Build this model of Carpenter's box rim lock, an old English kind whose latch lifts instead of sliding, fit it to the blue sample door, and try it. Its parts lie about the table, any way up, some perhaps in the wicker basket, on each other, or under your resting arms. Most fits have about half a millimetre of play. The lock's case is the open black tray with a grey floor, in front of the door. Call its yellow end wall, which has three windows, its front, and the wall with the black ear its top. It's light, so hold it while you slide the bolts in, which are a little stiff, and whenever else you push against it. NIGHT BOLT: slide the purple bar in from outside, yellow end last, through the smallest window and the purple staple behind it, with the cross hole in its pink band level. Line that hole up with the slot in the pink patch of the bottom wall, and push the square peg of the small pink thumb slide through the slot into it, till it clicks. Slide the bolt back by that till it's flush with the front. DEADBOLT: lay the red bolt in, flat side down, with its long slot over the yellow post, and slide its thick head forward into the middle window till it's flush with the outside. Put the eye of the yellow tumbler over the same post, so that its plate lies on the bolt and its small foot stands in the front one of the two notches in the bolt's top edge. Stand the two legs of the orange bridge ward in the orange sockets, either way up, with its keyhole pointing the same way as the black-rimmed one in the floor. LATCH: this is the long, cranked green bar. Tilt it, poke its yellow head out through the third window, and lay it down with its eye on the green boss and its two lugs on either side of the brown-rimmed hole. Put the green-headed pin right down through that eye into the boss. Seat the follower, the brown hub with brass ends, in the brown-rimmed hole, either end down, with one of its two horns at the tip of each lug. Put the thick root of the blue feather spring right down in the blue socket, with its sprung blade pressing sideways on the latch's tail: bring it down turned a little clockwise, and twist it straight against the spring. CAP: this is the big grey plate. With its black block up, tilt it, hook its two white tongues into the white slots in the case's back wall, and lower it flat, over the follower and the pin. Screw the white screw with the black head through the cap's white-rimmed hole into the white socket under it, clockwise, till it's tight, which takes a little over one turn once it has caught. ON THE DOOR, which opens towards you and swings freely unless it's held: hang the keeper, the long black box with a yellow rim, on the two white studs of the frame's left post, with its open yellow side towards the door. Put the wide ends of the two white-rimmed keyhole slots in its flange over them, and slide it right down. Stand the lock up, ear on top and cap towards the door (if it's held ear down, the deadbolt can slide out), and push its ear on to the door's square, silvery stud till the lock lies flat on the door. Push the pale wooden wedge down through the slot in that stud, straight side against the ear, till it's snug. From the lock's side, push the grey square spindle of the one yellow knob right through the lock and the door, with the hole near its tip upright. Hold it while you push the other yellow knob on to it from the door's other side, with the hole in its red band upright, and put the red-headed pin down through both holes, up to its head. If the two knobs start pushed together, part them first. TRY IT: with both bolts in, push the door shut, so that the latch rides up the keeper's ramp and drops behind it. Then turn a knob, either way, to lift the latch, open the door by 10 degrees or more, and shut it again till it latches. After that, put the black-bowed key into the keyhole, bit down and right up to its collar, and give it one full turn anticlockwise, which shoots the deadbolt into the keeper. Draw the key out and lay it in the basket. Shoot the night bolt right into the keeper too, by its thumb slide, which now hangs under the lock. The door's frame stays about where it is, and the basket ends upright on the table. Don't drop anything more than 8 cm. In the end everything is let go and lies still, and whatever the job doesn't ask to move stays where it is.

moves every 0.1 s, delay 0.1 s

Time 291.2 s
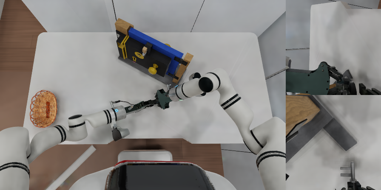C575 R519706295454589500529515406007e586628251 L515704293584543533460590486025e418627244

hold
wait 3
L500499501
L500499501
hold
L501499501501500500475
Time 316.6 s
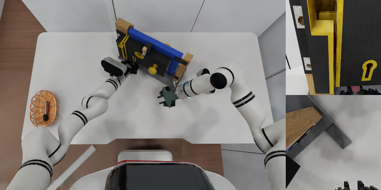C575 R523696295454589500529515406020e591624252 L496704347544550575587497451013e436634246

L491500505
L494500504
L494500504
L493500504
L493499503
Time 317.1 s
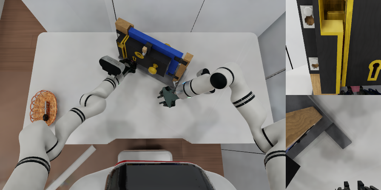C575 R523696295454589500529515406020e591624252 L494704348544550575587497451013e435631249

L494499503
L497500501
L498500501
L498500501
L498500501
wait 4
L498500501
L497500501
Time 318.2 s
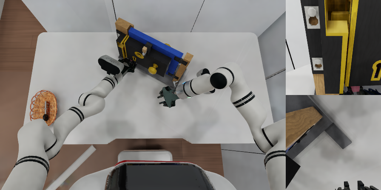C575 R523696295454589500529515406020e591624252 L493704349543550575587498451013e434630250

L497500501
L496500502
L497500502
L497500502
L497500501
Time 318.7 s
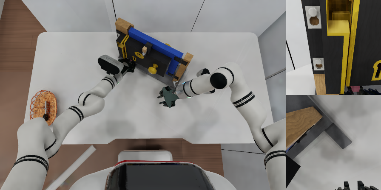C575 R523696295454589500529515406020e591624252 L492704349544550574587498451013e434630251

L497500501
L498500501
L498500501
L498500501
L498500501
L498500501
L498500501
L498500501
L498500501
L498500501
L499500500500500500515
L500500500500500500515
L501501499500500500512
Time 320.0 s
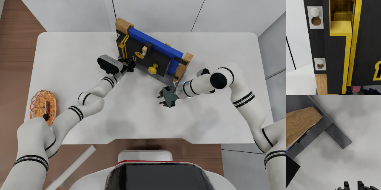C575 R523696295454589500529515406020e591624252 L491703350543550575587498451020e433630250

L506501497
L502497488
L499492479
L498492468
L500491463
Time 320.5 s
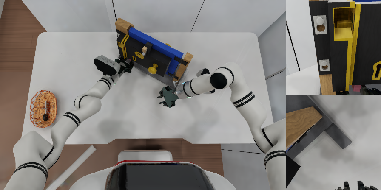C575 R523696295454589500529515406020e591624252 L489699346543550576587499452028e432635241

L503490464
L503489466
L503493480
L504499493
L505499499
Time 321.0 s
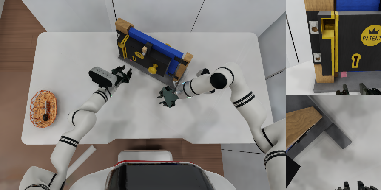C575 R523696295454589500529515406020e591624252 L487695333542551575588498452028e435642221

L506498499
L506498499
L506498499
L505498499
L504498500
L502499500
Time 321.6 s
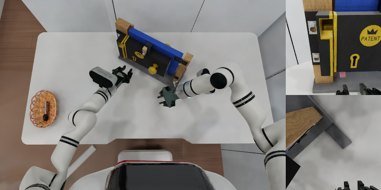C575 R523696295454589500529515406020e591624252 L488695333543550575587498451028e435642221

hold
hold
hold
hold
hold
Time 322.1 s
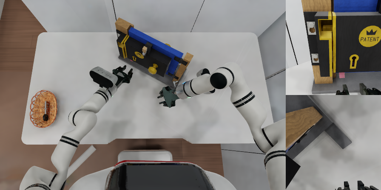C575 R523696295454589500529515406020e591624252 L488695333543550575587498451028e435642221

hold
hold
hold
hold
hold
